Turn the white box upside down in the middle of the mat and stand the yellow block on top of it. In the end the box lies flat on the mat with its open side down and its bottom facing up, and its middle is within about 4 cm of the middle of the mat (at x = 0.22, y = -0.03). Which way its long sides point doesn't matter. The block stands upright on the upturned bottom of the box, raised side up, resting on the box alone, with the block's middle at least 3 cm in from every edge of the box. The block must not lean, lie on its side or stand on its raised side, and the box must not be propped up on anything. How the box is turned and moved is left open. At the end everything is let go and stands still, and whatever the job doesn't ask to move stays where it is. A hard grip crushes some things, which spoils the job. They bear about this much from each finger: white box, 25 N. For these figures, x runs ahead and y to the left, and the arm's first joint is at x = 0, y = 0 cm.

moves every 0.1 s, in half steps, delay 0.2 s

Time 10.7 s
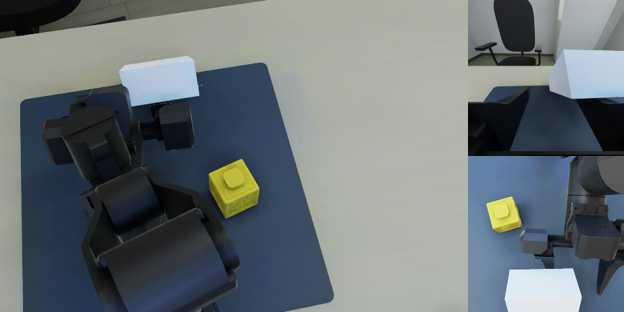C560 R461660361487537592599496515076

R504528458471504501500
R504530458469502500500
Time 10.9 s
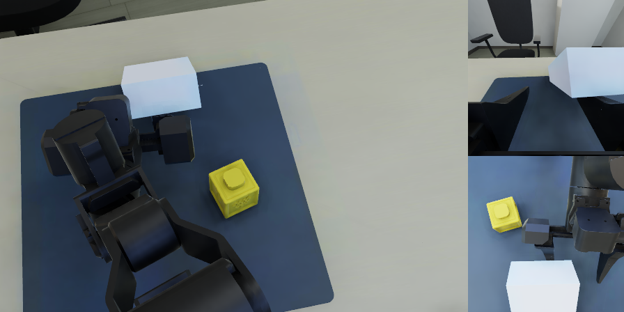C560 R462663356489546588599498514076

R502528459469502500500
R502532459466502499500
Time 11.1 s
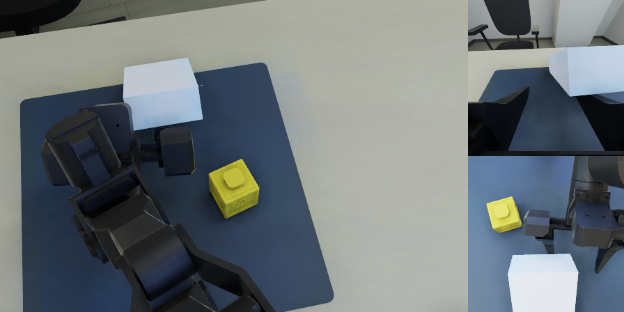C560 R462665351490555583599498513076

R502534459465500497500
R504526462470500497500
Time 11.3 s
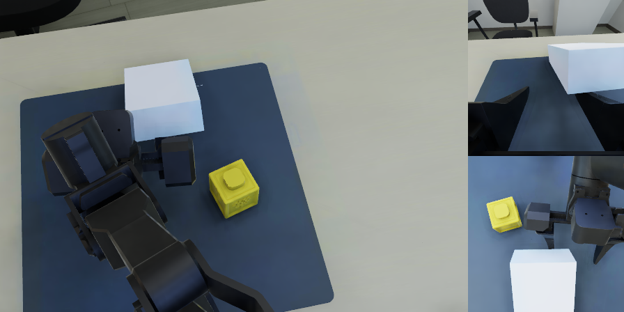C560 R463668347491564576599500512076

R502522463475500499500
R501506470487500500500
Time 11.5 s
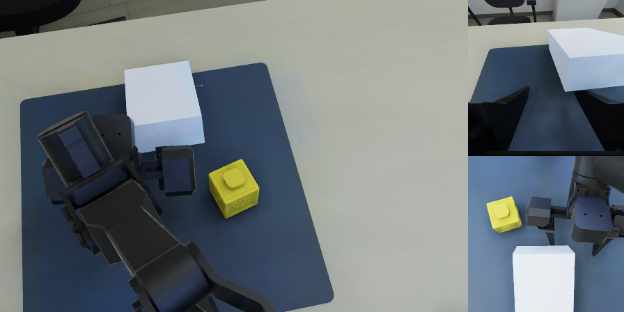C560 R463671343492572568599500512076

R500492478
R499492489
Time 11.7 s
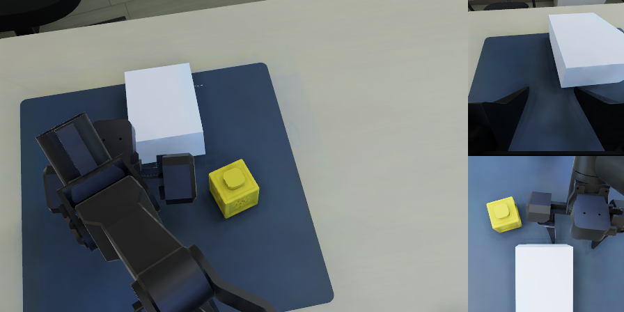C560 R463672339492576564599500512076

R502496499
R501500502
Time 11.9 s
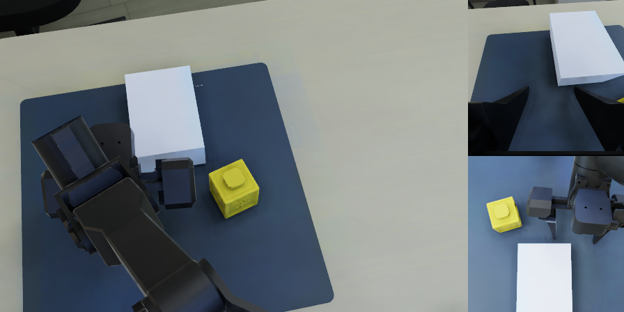C560 R463671338492576564599500512076

hold
hold
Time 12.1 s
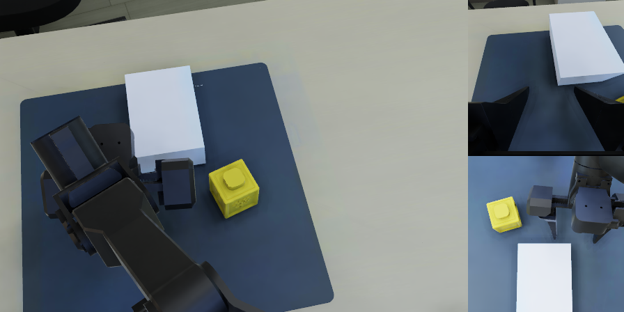C560 R463670338492576564599500511076

hold
R505482496497498495500
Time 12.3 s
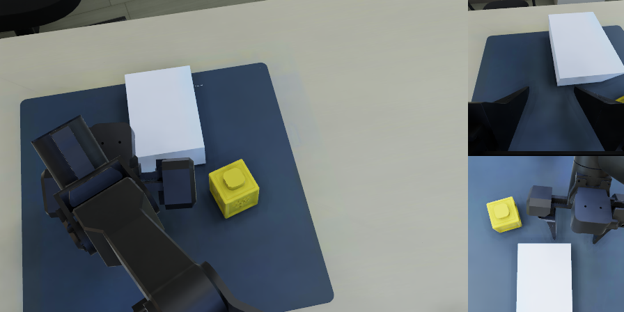C560 R463670338492576564599501511076

R509464491494498492500
R546446493476490474500
R585440497459486457500
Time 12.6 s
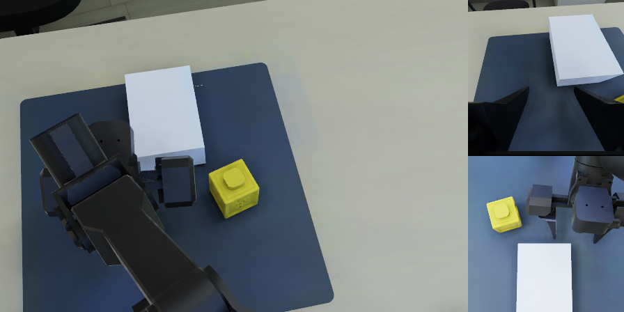C560 R464667337494578562599498512076

R610448493442476459505
R617462485433472468505
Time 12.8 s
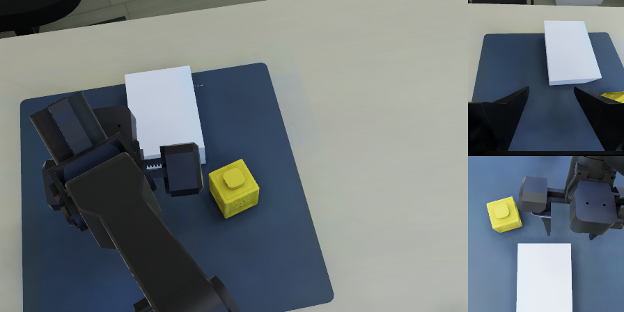C560 R473661337502586551597486519076

R611474482438472490505
R604480481443474506500
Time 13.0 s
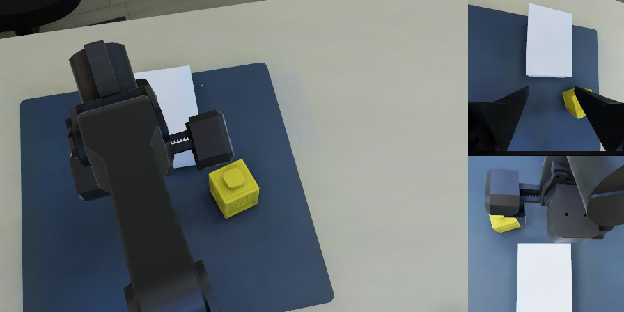C560 R484656336508595531593481531080

R579494484459480516500
R554504487473484518500
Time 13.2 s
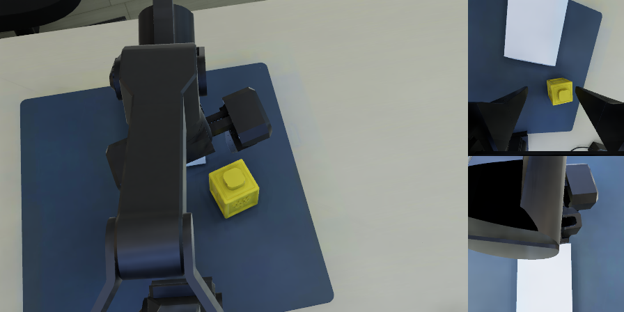C560 R495653334505599512591490541080

R526506494486494509500
R508500498
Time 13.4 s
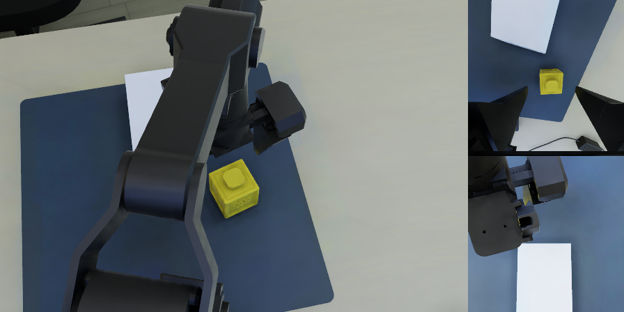C560 R501653333499600501588500547080

hold
hold
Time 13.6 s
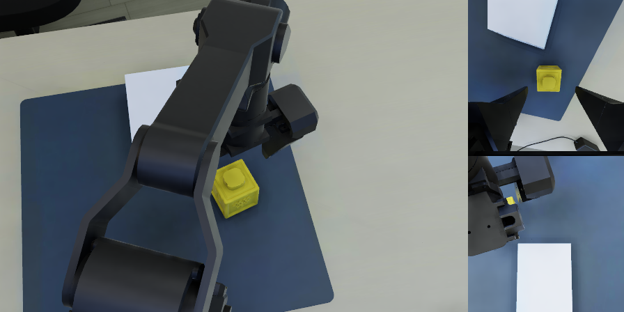C560 R502654333497600499588503548080

hold
hold
